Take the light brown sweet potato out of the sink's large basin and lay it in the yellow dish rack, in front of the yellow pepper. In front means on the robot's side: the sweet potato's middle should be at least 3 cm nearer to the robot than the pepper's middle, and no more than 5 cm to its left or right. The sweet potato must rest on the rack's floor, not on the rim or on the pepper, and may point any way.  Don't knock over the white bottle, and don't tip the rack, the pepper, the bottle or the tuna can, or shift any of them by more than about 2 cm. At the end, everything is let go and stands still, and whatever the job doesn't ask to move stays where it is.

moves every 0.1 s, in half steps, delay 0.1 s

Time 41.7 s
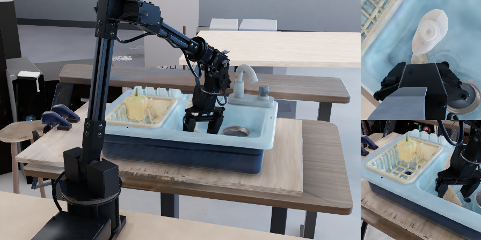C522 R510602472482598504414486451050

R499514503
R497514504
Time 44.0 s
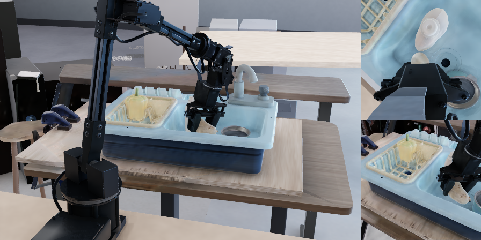C522 R511595471478598503415483450030

R467392511505502493490
R445426516506504494490
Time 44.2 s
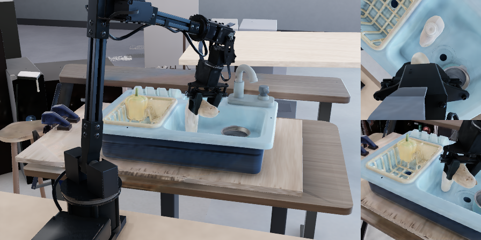C522 R511585471479598505414483452030

R433458522509502495490
R427476521505502497490
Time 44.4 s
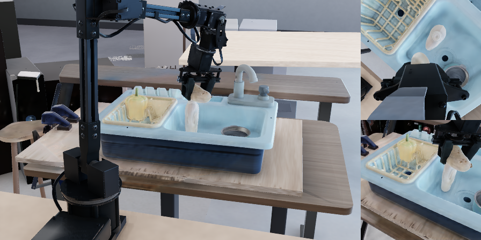C522 R505578473482598508412487454030

R425496522505502497490
R426512524508500498490
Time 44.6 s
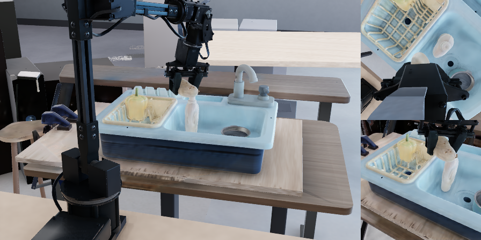C522 R498577475483598510411489455030

R425520522506500499490
R451510515
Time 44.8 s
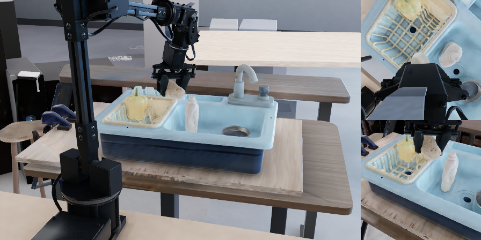C522 R493579477483598511411489456030

R457520514504498498490
R455536517506504499490
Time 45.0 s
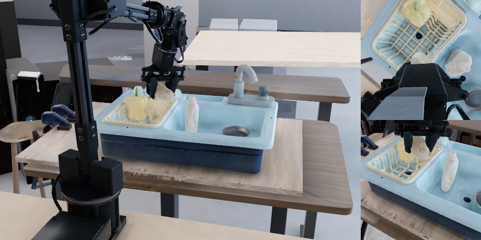C522 R488581479483598512411490455030

R443548517
R460528510
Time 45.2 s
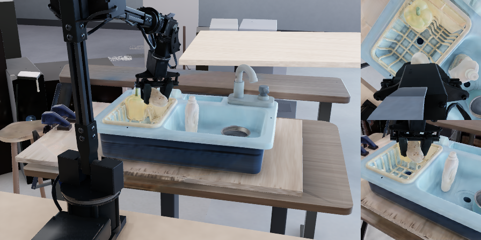C522 R483586481484597516410492457030

R468534508502500499490
R474546511
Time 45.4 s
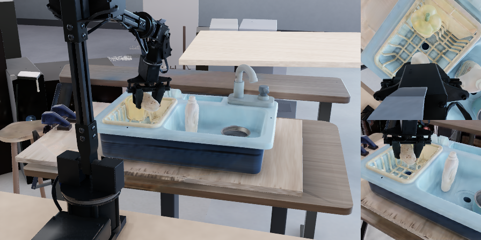C522 R481588482484597516410493457030

R471550509501502502490
R474542507
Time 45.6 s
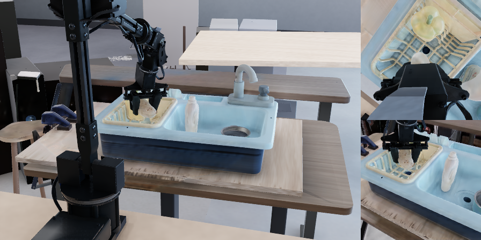C522 R478593483485597518410493458030

R484528504
R488524504
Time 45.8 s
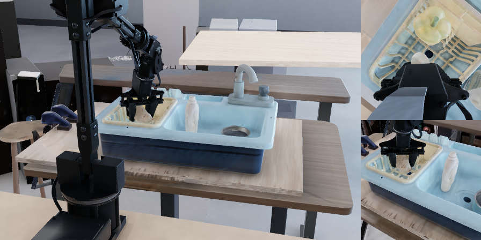C522 R477596484484597518410493458030

R490522503
R489520501
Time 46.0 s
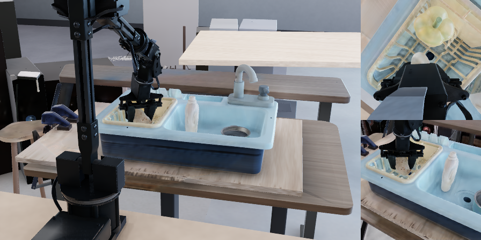C522 R476598484484597518410493458030

R492518502
R495516503
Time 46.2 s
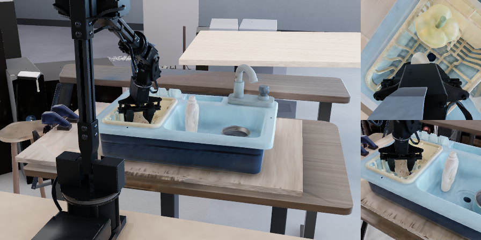C522 R475600484484597518410493458030

R495516503500502500490
R494516501
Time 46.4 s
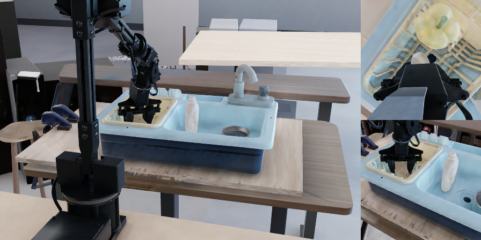C522 R475602485484597518409493458030

R494514501
R496506500
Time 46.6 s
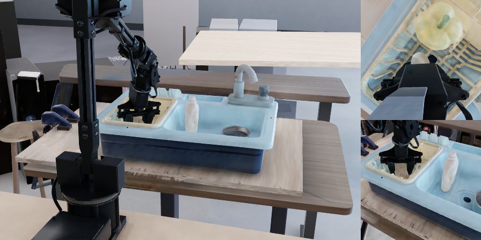C522 R475603485484597519409493458030

R496502500
hold
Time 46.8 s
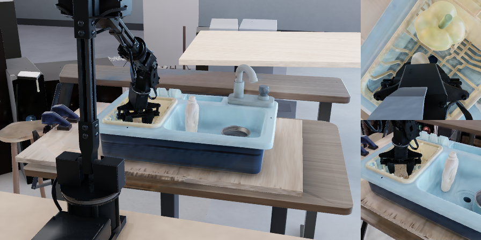C522 R474604485484597518409493458030

hold
R498500501502500499514
R498500501502500499514
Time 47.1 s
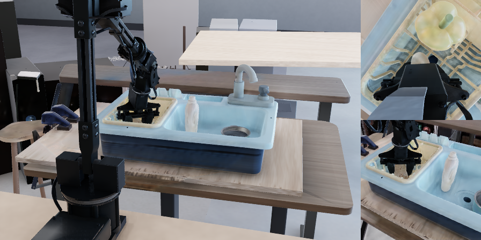C522 R474604485484597518409493458030

R498500501500500500512
hold
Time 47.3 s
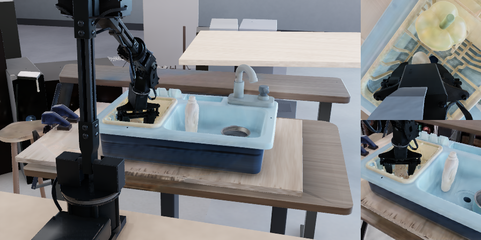C522 R474604485484597519409493458042

hold
hold
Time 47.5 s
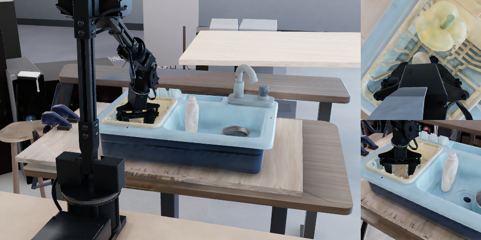C522 R474604485484597519409493458042

hold
R501480497
R503460496
R505428497
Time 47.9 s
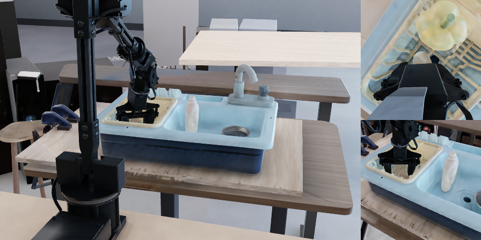C522 R474603484483597517409492459042

R509406500
R512390501505500497508
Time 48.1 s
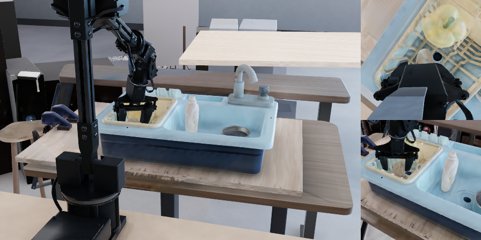C522 R473596483482597516409489459042

R512388498505500497508
R512428501505500497505
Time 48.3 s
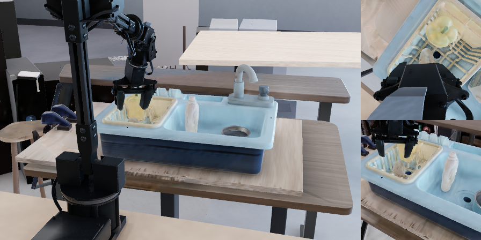C522 R472586483481597516410489458048

R512472501
R510496497
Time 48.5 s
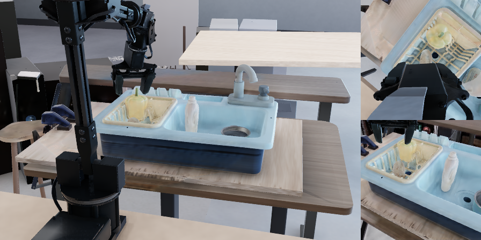C522 R473580484481596519410491457050

R508496498
R508496498
R508498498
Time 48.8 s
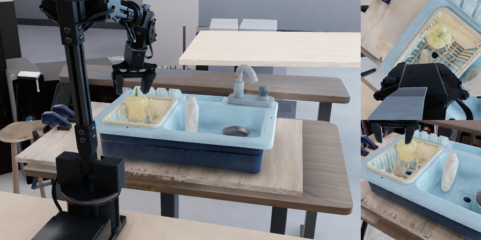C522 R473580483481597518410491457050

R506498499
R504498500
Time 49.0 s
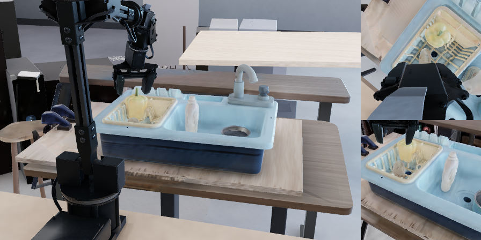C522 R473580483482597518410491458050

hold
hold
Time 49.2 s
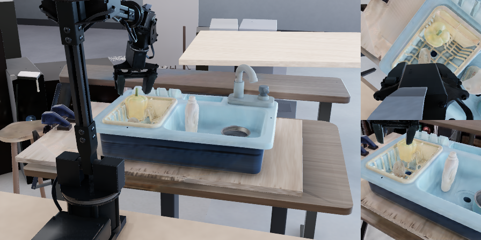C522 R474580483482597518410491458050

hold
hold
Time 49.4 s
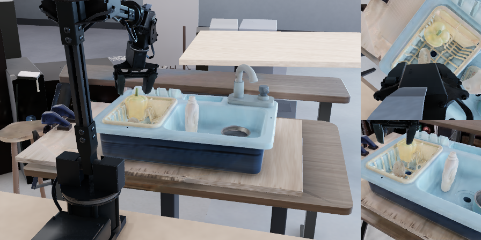C522 R474580483482597518410491458050

hold
hold
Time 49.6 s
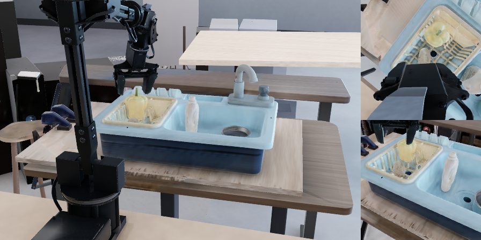C522 R474580483482597518410491458050

hold
hold
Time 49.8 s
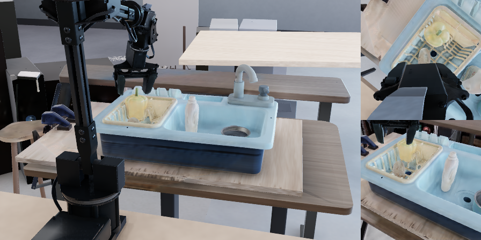C522 R474580483482597518410491458050

hold
hold
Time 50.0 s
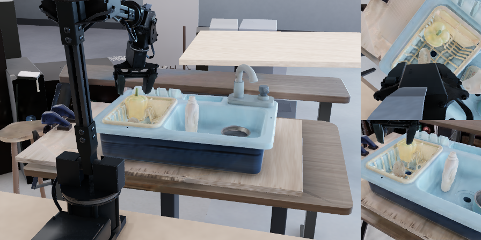C522 R474580483482597518410491458050

hold
hold
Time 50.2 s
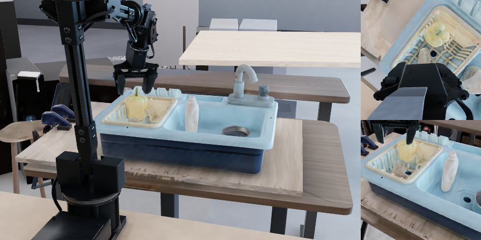C522 R474580483482597518410491458050

done
